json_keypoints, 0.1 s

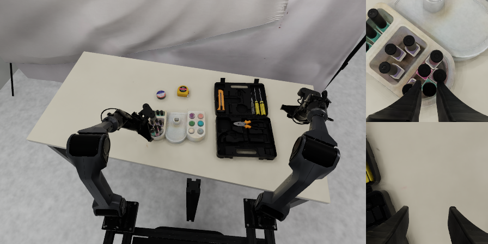R 380 -477 136, 33 -18 -93, -46 -89 0, 40. L 359 177 79, 27 -42 -87, -84 -54 -1, 14. Camera -132 15 962, 51 1 -86, 0 -100 -2
{"right": {"points": [339.8, -455.9, 247.6, 393.4, -450.5, 136.3, 365.8, -503.7, 136.6]}, "left": {"points": [325.8, 226.8, 183.1, 344.6, 167.6, 79.0, 372.9, 185.8, 79.2]}}

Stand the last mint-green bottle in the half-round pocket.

{"right": {"points": [339.7, -455.8, 247.9, 393.3, -450.4, 136.5, 365.7, -503.7, 136.8]}, "left": {"points": [325.8, 226.4, 182.7, 338.6, 163.5, 78.7, 377.9, 188.6, 78.8]}}
